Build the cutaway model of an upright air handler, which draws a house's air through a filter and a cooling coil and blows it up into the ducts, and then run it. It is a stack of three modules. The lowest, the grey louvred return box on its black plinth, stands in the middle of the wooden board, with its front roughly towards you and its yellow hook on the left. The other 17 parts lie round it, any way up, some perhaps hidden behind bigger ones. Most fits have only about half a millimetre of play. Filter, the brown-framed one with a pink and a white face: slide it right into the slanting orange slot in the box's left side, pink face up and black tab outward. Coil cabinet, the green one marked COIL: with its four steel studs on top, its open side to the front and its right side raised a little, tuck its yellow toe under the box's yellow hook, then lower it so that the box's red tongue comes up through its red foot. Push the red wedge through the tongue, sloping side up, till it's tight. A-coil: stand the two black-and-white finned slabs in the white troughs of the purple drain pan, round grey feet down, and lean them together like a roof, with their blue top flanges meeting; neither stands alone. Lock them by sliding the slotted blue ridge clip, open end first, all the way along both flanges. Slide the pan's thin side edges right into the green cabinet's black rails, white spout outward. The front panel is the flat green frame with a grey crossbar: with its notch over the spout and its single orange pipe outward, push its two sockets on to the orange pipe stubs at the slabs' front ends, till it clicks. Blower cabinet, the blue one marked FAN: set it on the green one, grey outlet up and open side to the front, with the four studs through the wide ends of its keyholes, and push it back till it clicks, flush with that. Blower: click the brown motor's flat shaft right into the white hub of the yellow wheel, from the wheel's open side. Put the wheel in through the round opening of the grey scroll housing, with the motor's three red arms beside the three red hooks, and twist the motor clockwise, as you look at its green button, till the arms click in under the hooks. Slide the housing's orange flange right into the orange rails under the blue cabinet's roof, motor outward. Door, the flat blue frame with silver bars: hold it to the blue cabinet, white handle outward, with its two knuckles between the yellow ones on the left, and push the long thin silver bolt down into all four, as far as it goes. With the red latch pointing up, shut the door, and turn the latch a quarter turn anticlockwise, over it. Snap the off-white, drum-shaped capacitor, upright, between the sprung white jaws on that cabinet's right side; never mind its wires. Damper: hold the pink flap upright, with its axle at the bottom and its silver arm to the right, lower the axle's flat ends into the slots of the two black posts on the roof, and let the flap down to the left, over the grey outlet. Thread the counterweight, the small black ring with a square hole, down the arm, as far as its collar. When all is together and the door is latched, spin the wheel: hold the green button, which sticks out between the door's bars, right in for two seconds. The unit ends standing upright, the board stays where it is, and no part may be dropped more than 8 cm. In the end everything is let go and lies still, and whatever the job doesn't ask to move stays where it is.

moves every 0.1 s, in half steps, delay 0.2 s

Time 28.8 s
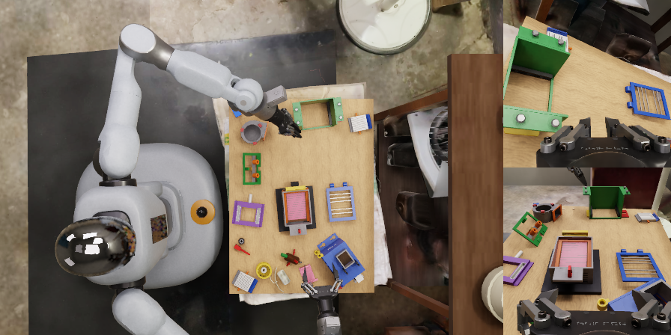C589 R564959173492555583600500510092e482900096 L550959282563570466508451413019e420899343

R502496498e504482499 L514490540521496495500
R501502494 L512498540521498497500
R501500494 L518504559531496496500
R503498494 L512504540521496497500
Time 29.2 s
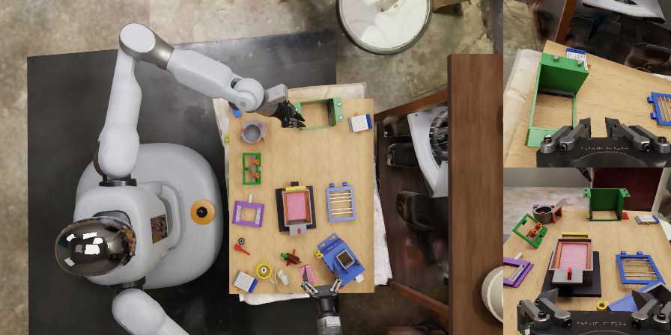C589 R564958174492554584600500510092e483899096 L553957292566573480509466406019e421898344

R503498496 L511514534519498497500
R503498496 L515520547525498496500
R501498496e502484498 L512522540521498497500
R501498496e502482498 L510526530514498498500
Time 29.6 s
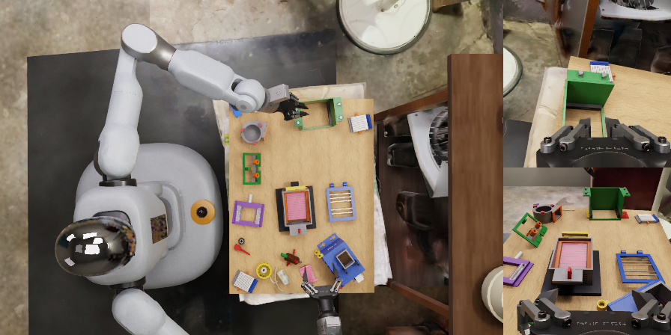C589 R564958174492554584600500510092e483898096 L556958302568573495510483402019e422898343

R501502492 L507530521510498499500
R503500494 L504530515508498499500
R503498496 L504522513508498499500e508492499
R503498496 L503520510506498501500e508490499
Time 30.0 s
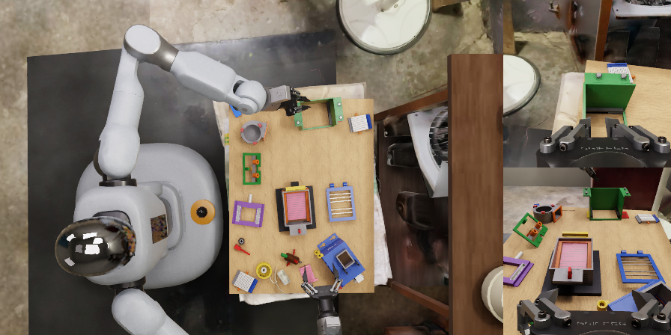C589 R564958174492554584600500510092e483896096 L558963309570571503511493401019e423899343

L503512508506500499500
L503510508
Re502484500 L503512507502500500500
Re504482501 L503514508504498501500
